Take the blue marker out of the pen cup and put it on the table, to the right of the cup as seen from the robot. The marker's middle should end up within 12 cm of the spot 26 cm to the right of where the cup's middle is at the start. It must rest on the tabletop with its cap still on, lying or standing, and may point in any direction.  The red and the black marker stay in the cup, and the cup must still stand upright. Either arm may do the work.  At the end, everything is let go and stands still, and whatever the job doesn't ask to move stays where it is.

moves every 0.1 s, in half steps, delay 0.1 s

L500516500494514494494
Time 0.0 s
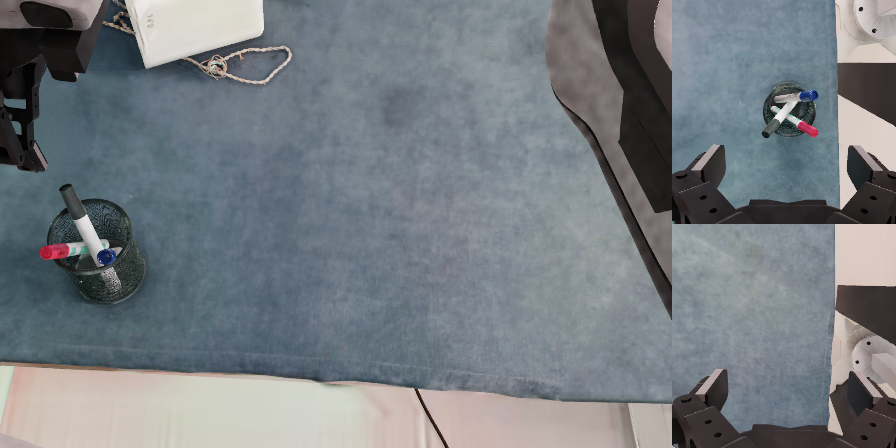C563 R561653339500600502489502401085e547572220 L440657353499600499486499401085e421571238

L500532500489528486494
L500542502485532483490
L500540504487532485493
L504536500487534485490
L504536500487532483494
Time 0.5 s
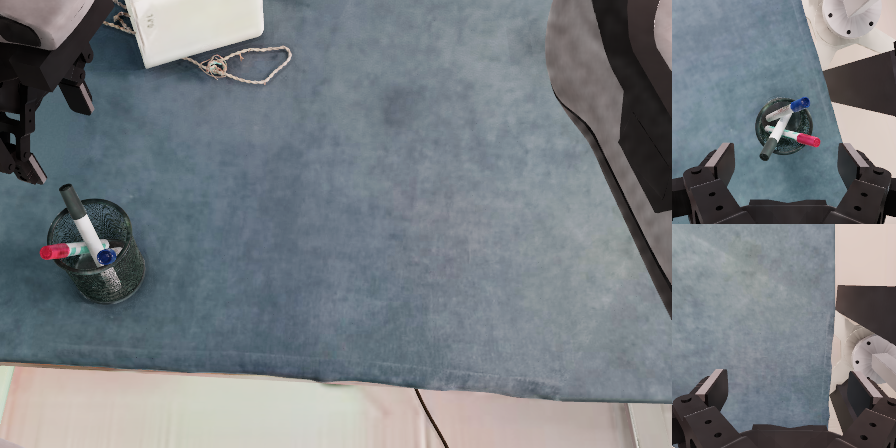C563 R561653339500600502489502401085e547572220 L439665353508599488461492408071e419568246

L500536502487532483490
L500534502487532485493
L502536500487532485490
L504536498487532485494
L502536498487532485490
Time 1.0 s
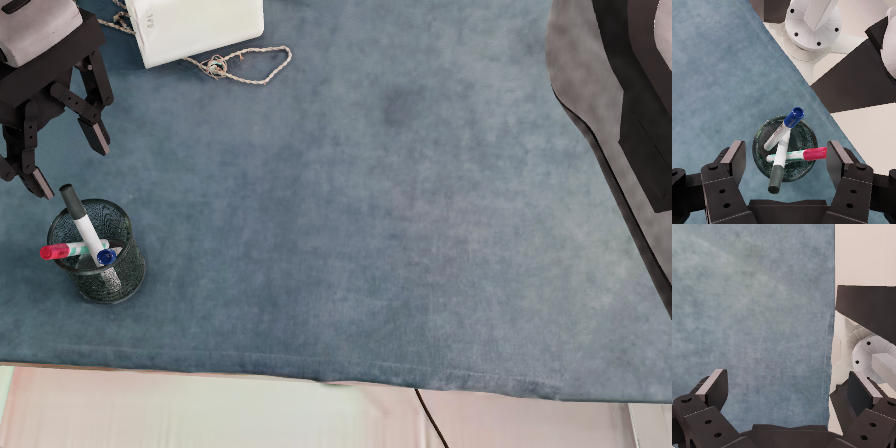C563 R561653339500600502489502401085e547572220 L440675352516595473434490426056e418564261

L502534500487532485494
L502536500485532485490
L502536498485532485494
L502532498487530485492
L504526498491524486500
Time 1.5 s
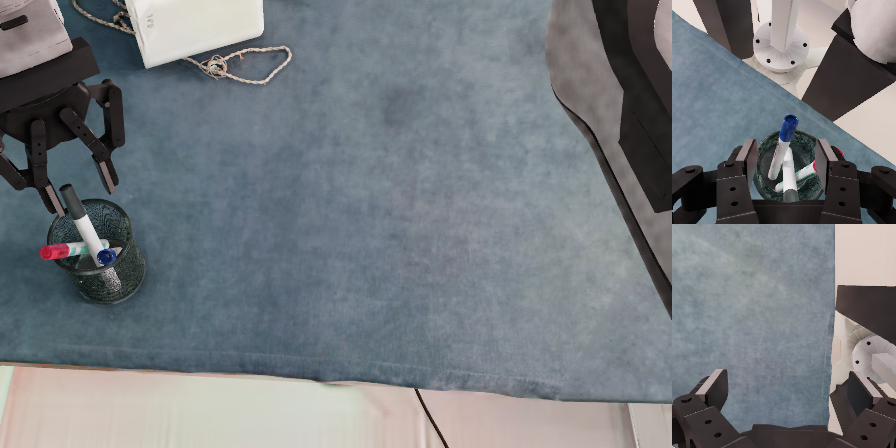C563 R561653339500600502489502401085e547572220 L440685350518588456414493450042e421563278

L502520498494520490500
L502512498496512496500
L502508500496508496500
L502508498496510494500
L500514496494512494500
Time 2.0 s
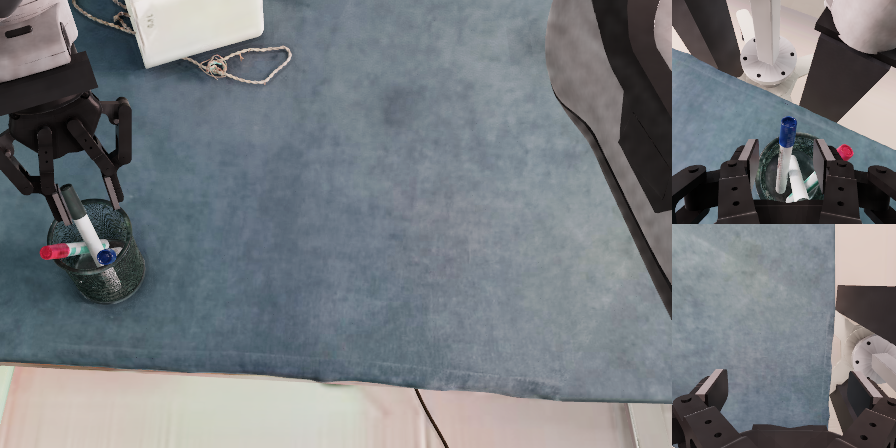C563 R561653339500600502489502401085e547572220 L440689350517585449407497463040e424564286

L502516498494512494500
L504514500494512494500
L502508500496508494500
hold
hold
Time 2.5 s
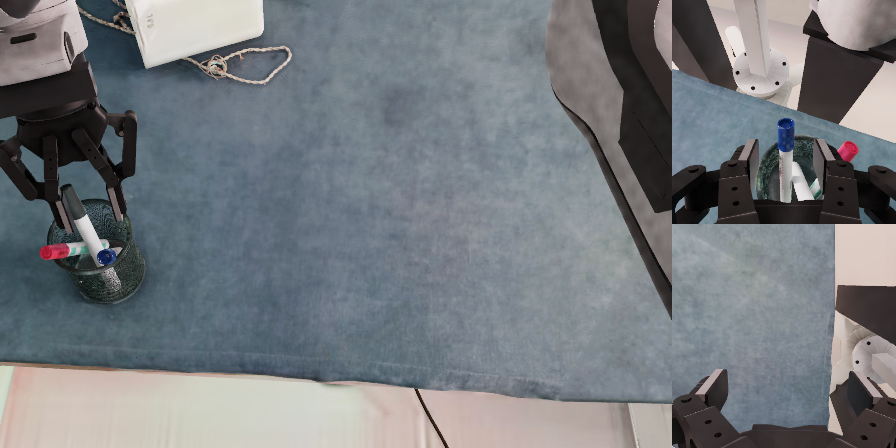C563 R561653339500600502489502401085e547572220 L440692349516581444404500472040e426565291

hold
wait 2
L505520486
L509540472500498500500
L510550467
L509542474
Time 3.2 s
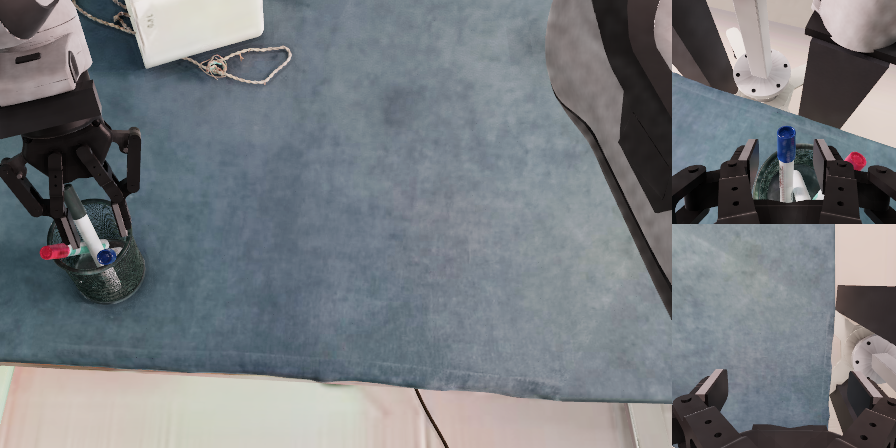C563 R561653339500600502489502401085e547572220 L441697345517581444404500471040e427565292

L505522488500500500460
L504514494500500500460
L500506500500500500464
L500504500500500500473
L500502500500500500481
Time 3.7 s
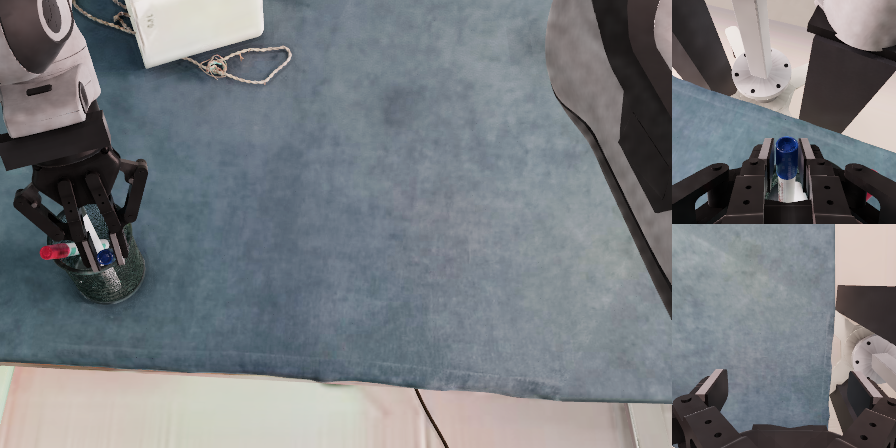C563 R561653339500600502489502401085e547572220 L442701342517581444404500471017e427565292

L500502500500500500485
L504480492500500500485
L505460484500500500485
L509422470
L508404462
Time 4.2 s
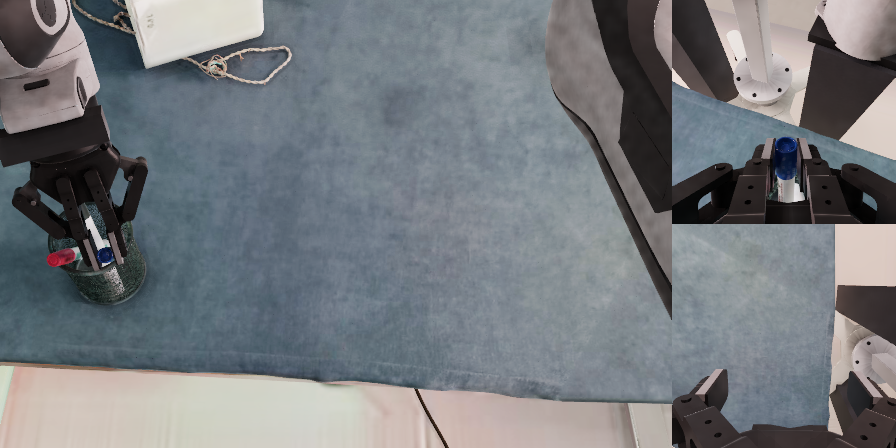C563 R561653339500600502489502401085e547572220 L443695340517581444404501471015e425565287

L508394458
L508396458
L503442476
L500486492
L496514502
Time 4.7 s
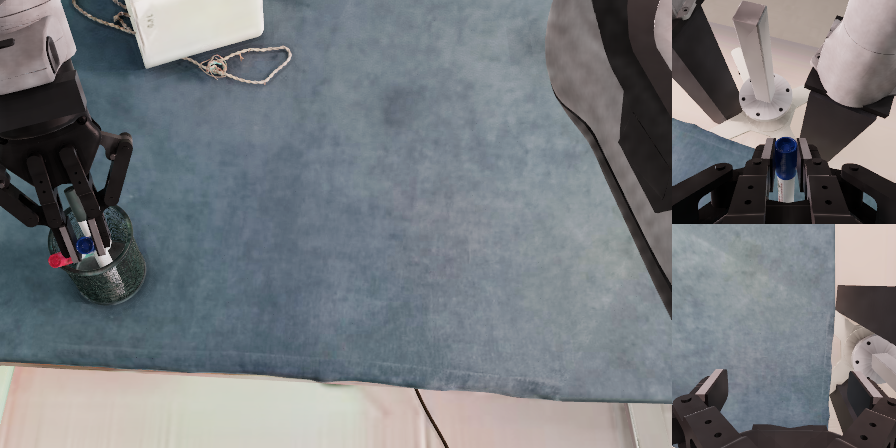C563 R561653339500600502489502401085e547572220 L445673332517581444404501471015e416564264

L500508502
L500496502
hold
hold
hold
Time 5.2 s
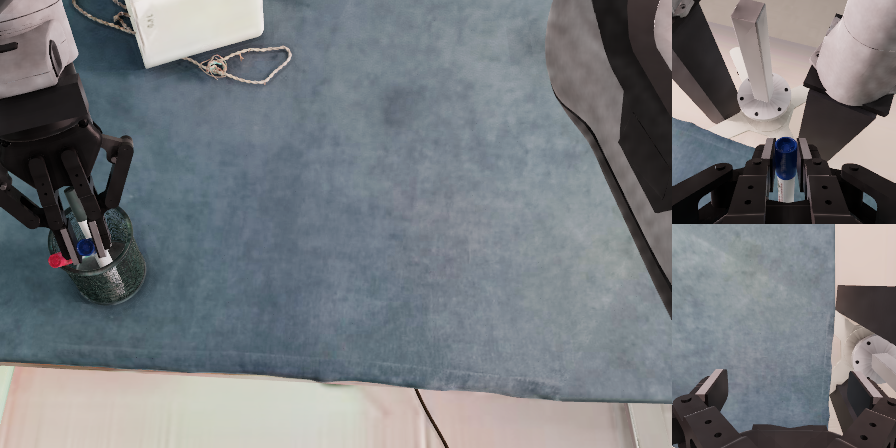C563 R561653339500600502489502401085e547572220 L445674332517581444404500471015e417564265

hold
L526510509510496506490
L555518517521492511490
L569520515523490513490
L563522511521490513490
L557526519521488511490
L559528517521490511490
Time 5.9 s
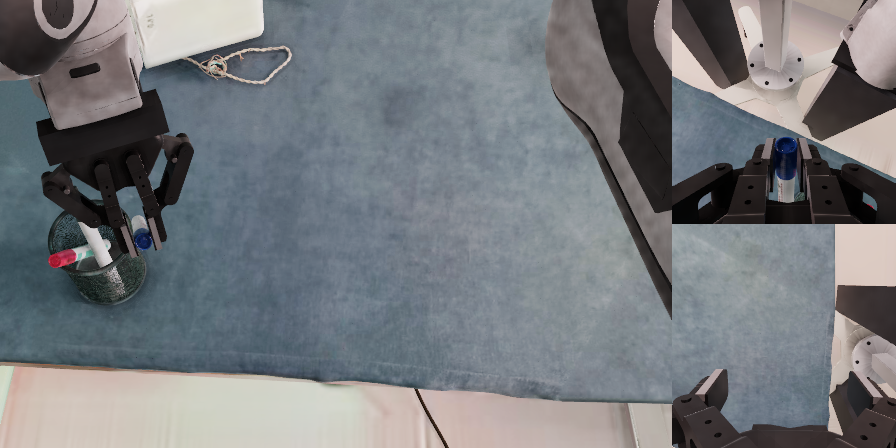C563 R561653339500600502489502401085e547572220 L458679336512591459407496463015e418564262

L559532513521490511490
L559534517523490513490
L557534515521490511490
L555536515521490513490
L553540519521490513490
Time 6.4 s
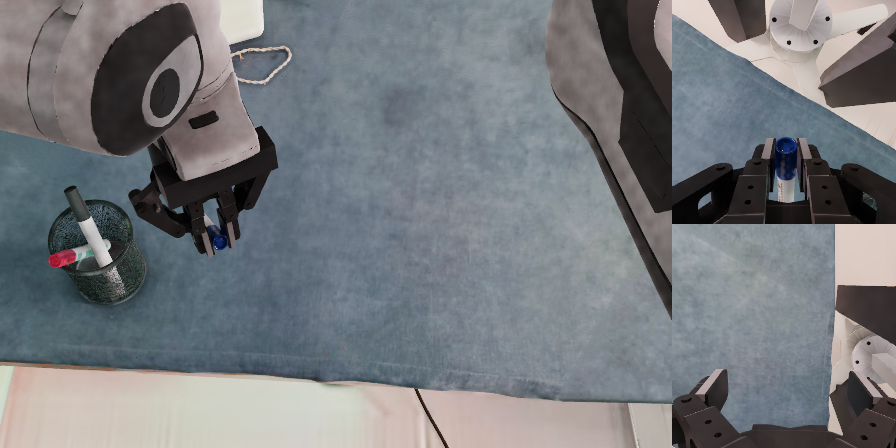C563 R561653339500600502489502401085e547572220 L473687340505598478411494454015e422564264

L551540516521492513490
L553542515521490511490
L549540520523488513490
L547540518521490513490
L547544516521490513490
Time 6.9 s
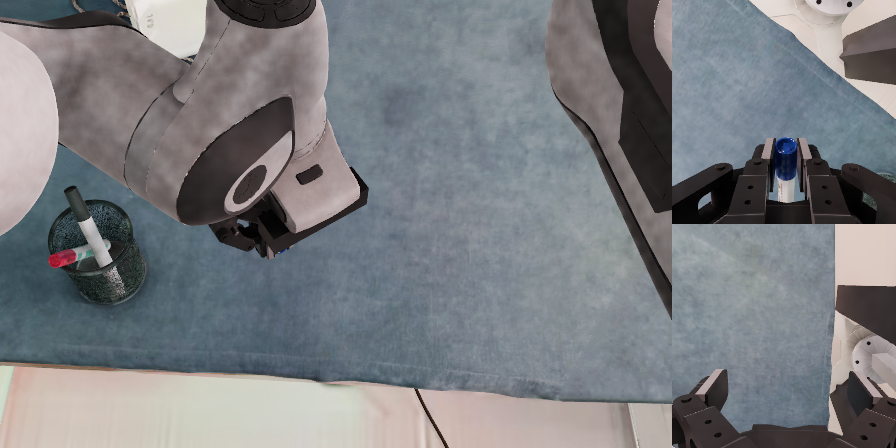C563 R561653339500600502489502401085e547572220 L486698344495600497417494445015e431563273

L545546520523490513490
L543546518523492513490
L543550516523490513490
L541550520523488513490
L539552516521490511490
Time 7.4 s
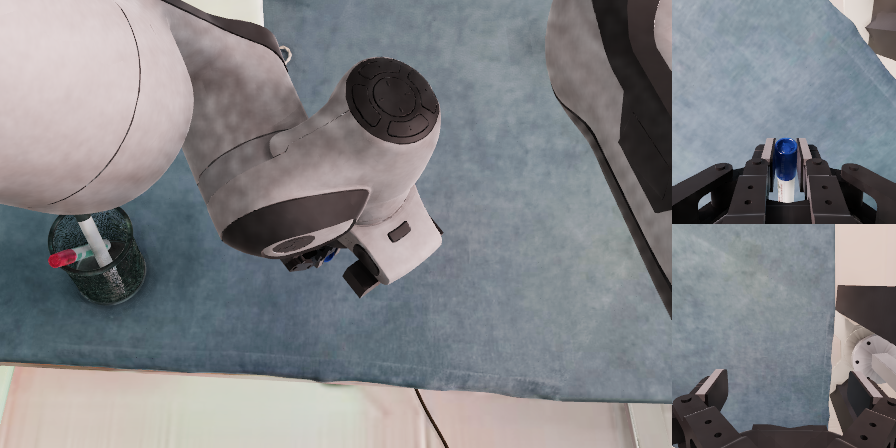C563 R561653339500600502489502401085e547572220 L497710347483597515423496436015e442566288

L531548513519492511490
L519538513516494509490
L514532509512496507490
L512528507508496504490
L508522508508498504490
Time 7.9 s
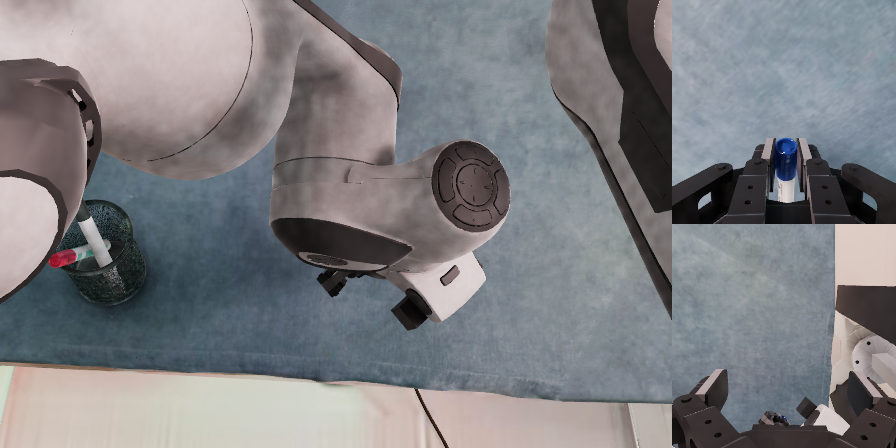C563 R561653339500600502489502401085e547572220 L504721350474593526428499431015e452572302

L508518506506498504490
L506516504506498504490
L504510504
L502510504
L502510504
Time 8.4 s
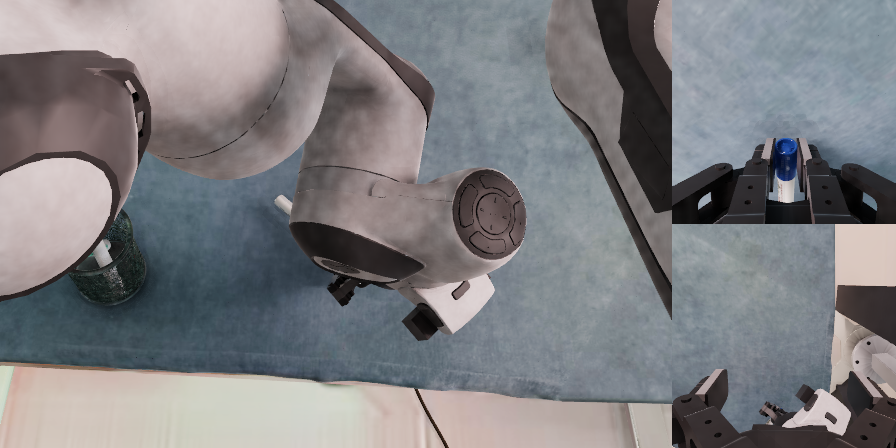C563 R561653339500600502489502401085e547572220 L505724350471591529429500430015e456575305

L502516502
L502514500
L502506502
L502500504
hold
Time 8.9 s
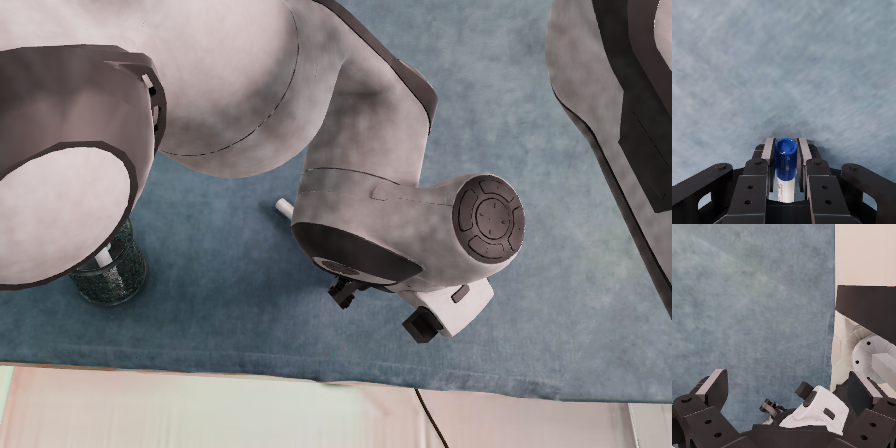C563 R561653339500600502489502401085e547572220 L505727350471591529429500430015e457577307

hold
hold
hold
hold
L500500500500500500530
L500500500500500500530
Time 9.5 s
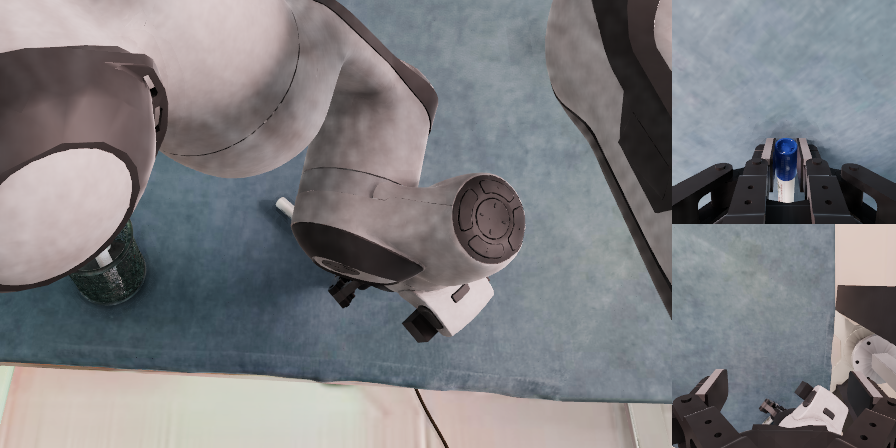C563 R561653339500600502489502401085e547572220 L505727351471591530429500430016e457577307

L500498500500500500539
L500496500500500500531
L502476498500500500538
L504458496500500500529
L506428492500500500536
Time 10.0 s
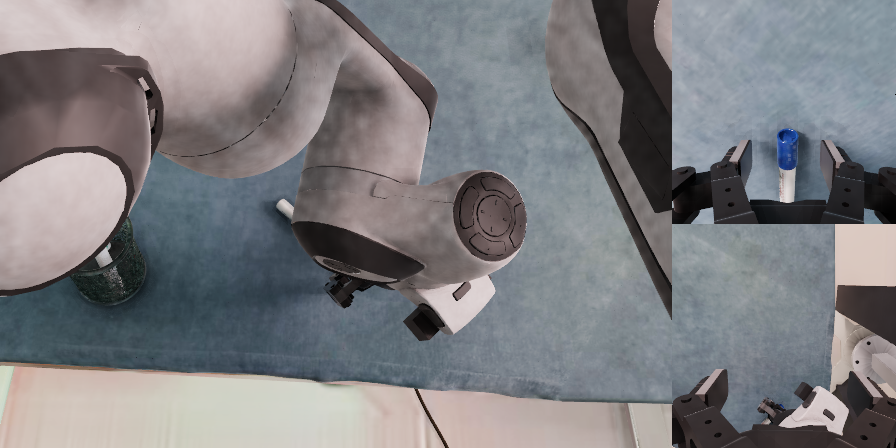C563 R561653339500600502489502401085e547572220 L506724351471591530429501430053e456575305

L505416488500500502528
L503412488498500502520
L503418488498500502512
L500456492
L498488496
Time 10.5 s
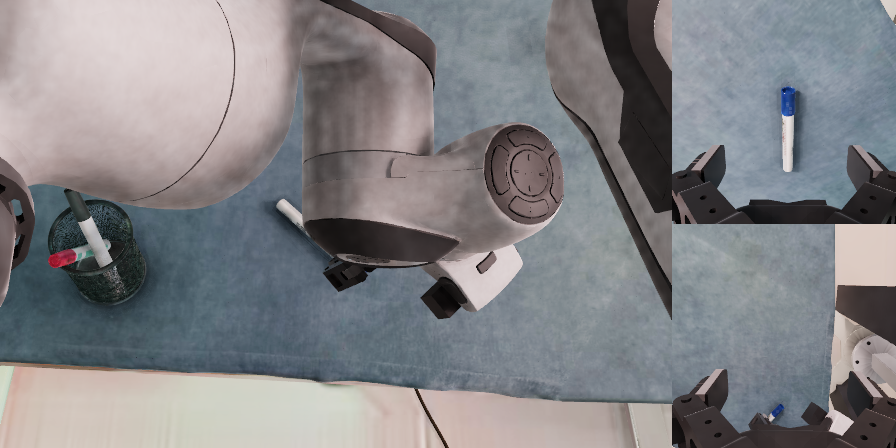C563 R561653339500600502489502401085e547572220 L508704349471591531428501430085e448568291

L496510496
hold
L500496502
hold
hold
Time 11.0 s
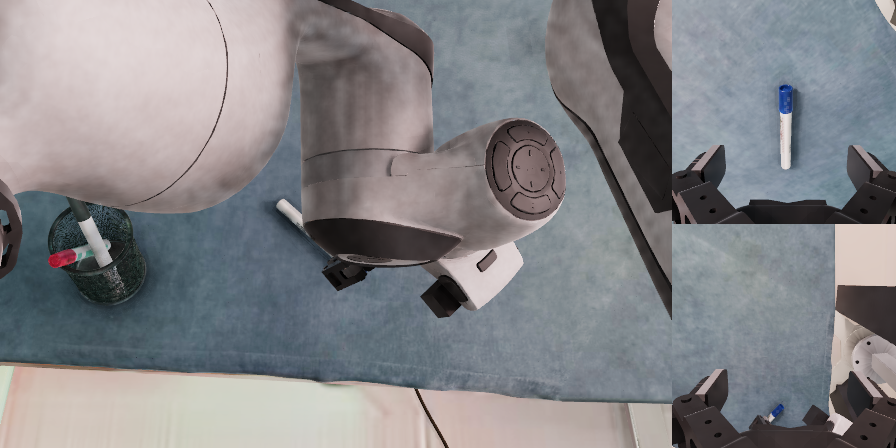C563 R561653339500600502489502401085e547572220 L508704348471591530429500430085e447567290

hold
hold
hold
hold
hold
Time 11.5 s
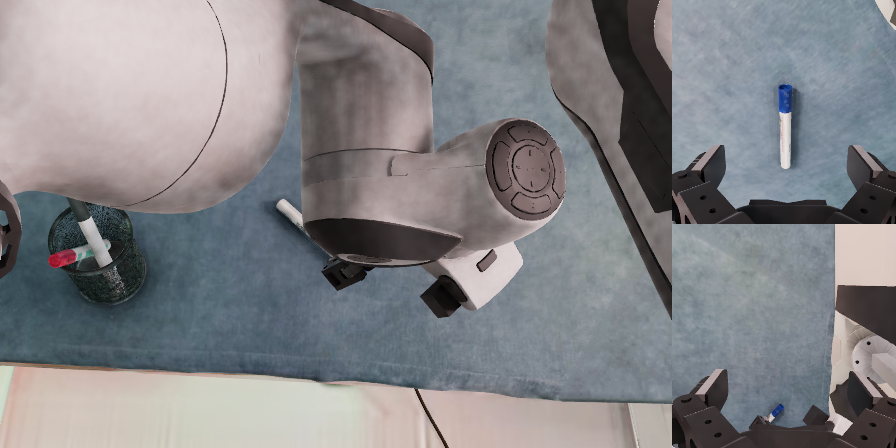C563 R561653339500600502489502401085e547572220 L508704348471591530429500430085e447567290

hold
hold
hold
hold
hold
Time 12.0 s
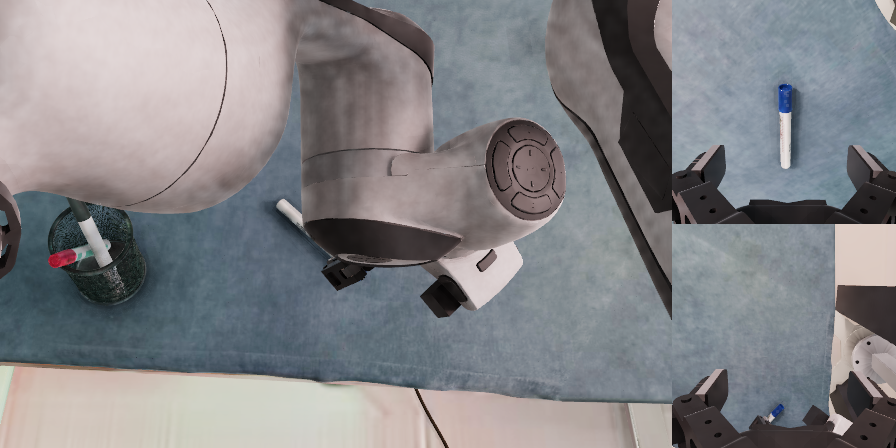C563 R561653339500600502489502401085e547572220 L507704348471591530429500430085e447567290

hold
hold
hold
hold
hold
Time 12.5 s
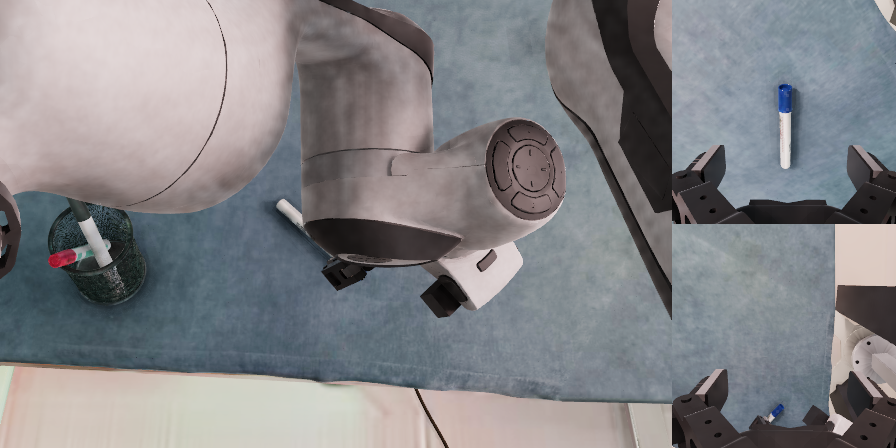C563 R561653339500600502489502401085e547572220 L507704348471591530429500430085e447567290

done
